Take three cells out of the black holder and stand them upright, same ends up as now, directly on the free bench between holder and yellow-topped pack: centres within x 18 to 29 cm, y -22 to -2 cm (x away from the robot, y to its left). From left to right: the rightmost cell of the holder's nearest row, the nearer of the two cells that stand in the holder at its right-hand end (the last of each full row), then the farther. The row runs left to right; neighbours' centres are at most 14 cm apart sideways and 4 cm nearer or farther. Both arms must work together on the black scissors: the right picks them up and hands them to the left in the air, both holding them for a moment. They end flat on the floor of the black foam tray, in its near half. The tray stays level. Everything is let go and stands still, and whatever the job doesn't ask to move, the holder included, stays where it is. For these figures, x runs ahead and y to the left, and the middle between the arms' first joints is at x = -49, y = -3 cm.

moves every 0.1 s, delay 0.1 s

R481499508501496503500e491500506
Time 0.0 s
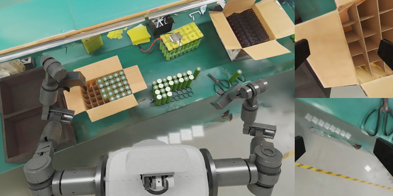C570 R605776348498597525575485564094e636762299 L393756355504600501600496505094e369737313

R429497525502486510500e466500522
R375489536503477517500e440497536
R346478531504473520500e427491541
R356473515503475518500e431487534
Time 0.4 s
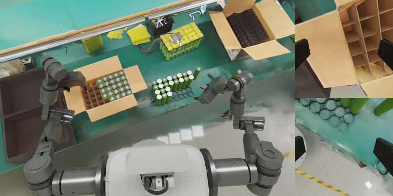C570 R569773358476594526561494579094e623761307 L393756355504600501600496505094e369737313

R401478503502482512500e452488522
R457489498501492504500e479494509
R490498498
R497500498
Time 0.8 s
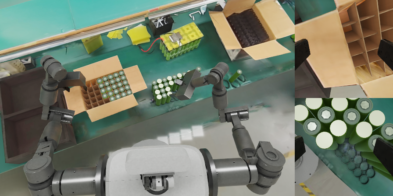C570 R536766360458588521544500590094e605757315 L393756355504600501600496505094e369737313

R497500498
R497500498
R497500498
R498500499
hold
R498503495500501501460
R497506490500501501460
R496507488500501500469
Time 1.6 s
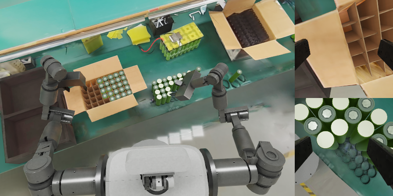C570 R536767359458588521545500589067e605758314 L393756355504600501600496505094e369737313

R496508488500502500484
R496508489500502500493
R496507490
R497504494
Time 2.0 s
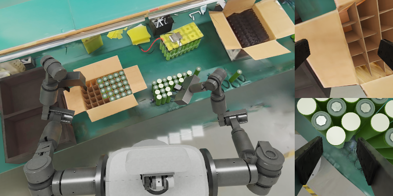C570 R534770354458588522547500588045e605761310 L393756355504600501600496505094e369737313

R499505499
R499508501
R498509501
R498508501
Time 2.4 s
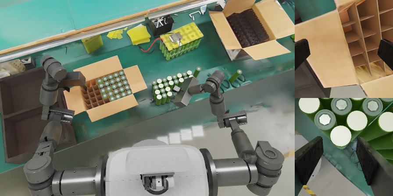C570 R533772353458588522547500588044e604763308 L393756355504600501600496505094e369737313

R498507500
R499506500
R499506500
R499505501
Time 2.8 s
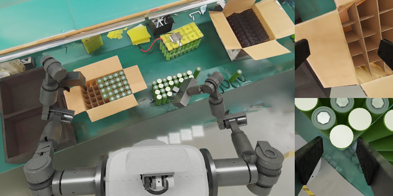C570 R532775353458588522547500588044e605764307 L393756355504600501600496505094e369737313

R499505501
R499504500
R499504500
R499503500
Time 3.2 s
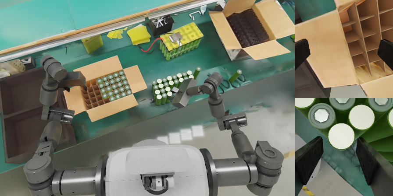C570 R532777353458588522547500588044e605765306 L393756355504600501600496505094e369737313

R499502501
R499502501
R499502501
R499502501
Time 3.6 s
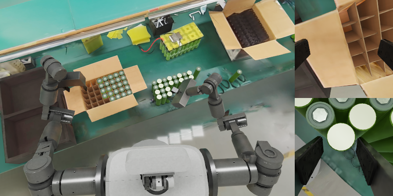C570 R532778354458588522547500588044e605766305 L393756355504600501600496505094e369737313

R498502500
R498502500
R499502501
R499502501
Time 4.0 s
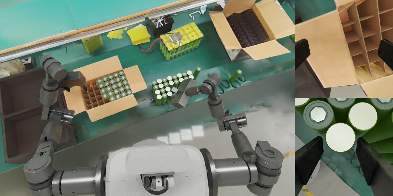C570 R531779354458588522547500588044e605766305 L393756355504600501600496505094e369737313

R498502500
R498502500
R499503501
R499502501
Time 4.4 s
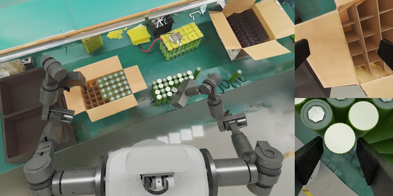C570 R531780354458588523547500588044e605766304 L393756355504600501600496505094e369737313

R499501500
hold
hold
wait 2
R500500500500500500460
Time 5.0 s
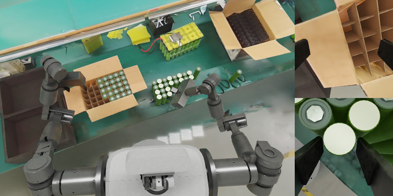C570 R531780354458588523547500588044e605766304 L393756355504600501600496505094e369737313

R500500500500500500460
R500500500500500500469
R500500500500500500469
R500501500500500500469
R500494500
R500488500
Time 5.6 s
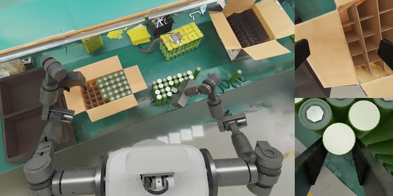C570 R531780354458588523547500588032e605766304 L393756355504600501600496505094e369737313

R500486500
R503487499
R505488497
R506488496
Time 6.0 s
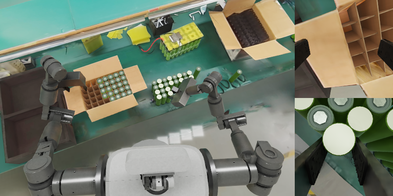C570 R532776354459589522547500588032e604764307 L393756355504600501600496505094e369737313

R505492498
R502497500
hold
hold
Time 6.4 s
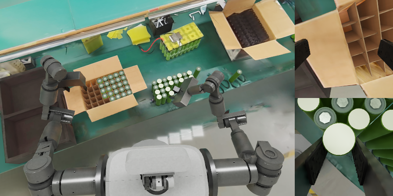C570 R533773353459588522547500588032e604763308 L393756355504600501600496505094e369737313

hold
R504481500499499501490e501489513
R516440500499495501490e503462542
R527411497501491500490e506439559
R525426496502492499490e505446546
R513469497501497499490e502476518
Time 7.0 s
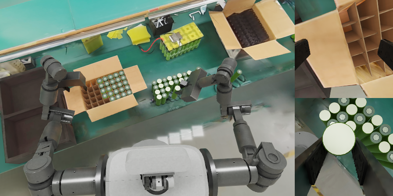C570 R540748352456588518539501592032e605748324 L393756355504600501600496505094e369737313

R502493500
hold
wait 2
R497499503e499500500
R490496512499501503490e495499501
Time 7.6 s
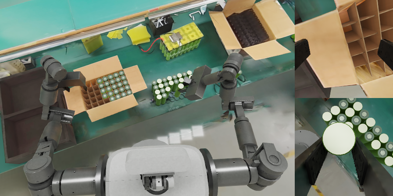C570 R542743351456588518538500593032e605742328 L393756355504600501600496505094e369737313

R482494523499503506490e490499501
R474492534498505508490e485497502
R469493544498507508490e481495503
R467497552498508508490e477495503
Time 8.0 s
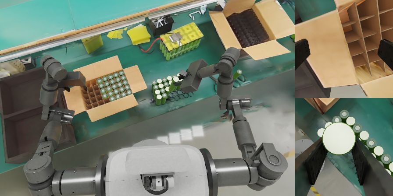C570 R535741360451585518542505591032e602742328 L393756355504600501600496505094e369737313

R466503557498509507490e474494503
R467510560498509505490e472493503
R471519560498509502490e471492502
R473527556499508500490e471491501
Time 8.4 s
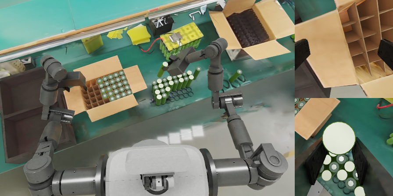C570 R519744388446581523554513583032e590739329 L393756355504600501600496505094e369737313

R475535551500507497490e471492500
R479541544500506495490e472491499
R482543534501503493490e474492498
R485543526501501492490e477492498
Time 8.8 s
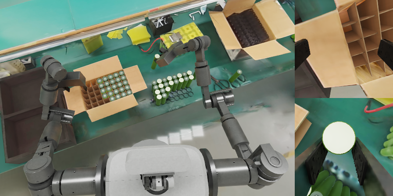C570 R510760409453584527562510577032e578735329 L393756355504600501600496505094e369737313

R489539518501501492490e480493498
R491533512501500493490e483495497
R494525507501499495490e488496498
R496514503501499497490e493497499
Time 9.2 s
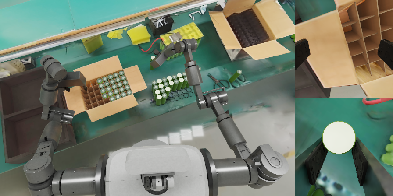C570 R506776416463588529563502577032e570733328 L393756355504600501600496505094e369737313

R498504501e497498500
hold
hold
hold
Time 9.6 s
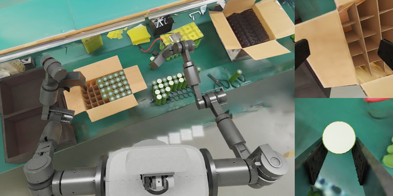C570 R505779416464589529563500578032e569733328 L393756355504600501600496505094e369737313

hold
R500501500
R500502500
R500503500
R500503500
R500503500
R500503500
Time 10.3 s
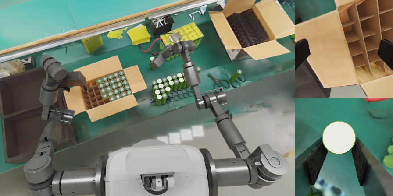C570 R505780416464589529563500578032e569733328 L393756355504600501600496505094e369737313

R500503500499501500490
R500502500
R500502500
R500503500
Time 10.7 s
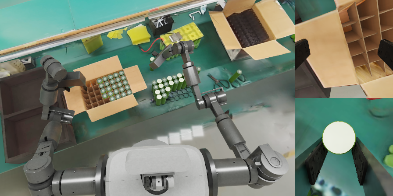C570 R505781416464589529563500577032e569733328 L393756355504600501600496505094e369737313

R500503500
R500503500
R500502500
hold
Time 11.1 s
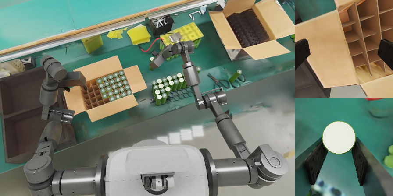C570 R505781417464589529564500577032e569733328 L393756355504600501600496505094e369737313

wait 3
R500500500500500500514
R500500500500500500512
R500500500500500500506
hold
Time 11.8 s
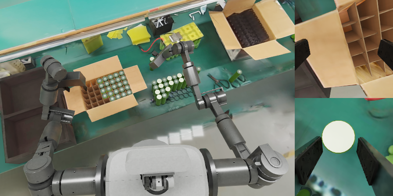C570 R505781417464589529564500577045e569733328 L393756355504600501600496505094e369737313

hold
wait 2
R501494499
R502489498
R503487498
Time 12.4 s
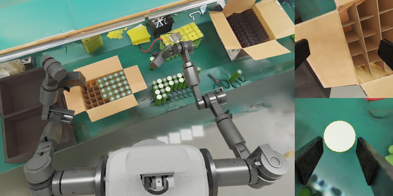C570 R505780416464589529563500577044e569733328 L393756355504600501600496505094e369737313

R503487498
R503488498
R503488498
R503487498
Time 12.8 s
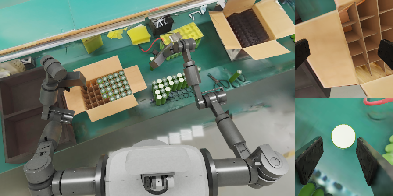C570 R505775415464589529563500578044e569732328 L393756355504600501600496505094e369737313

R503487498
R503487498
R502488498
R501494499
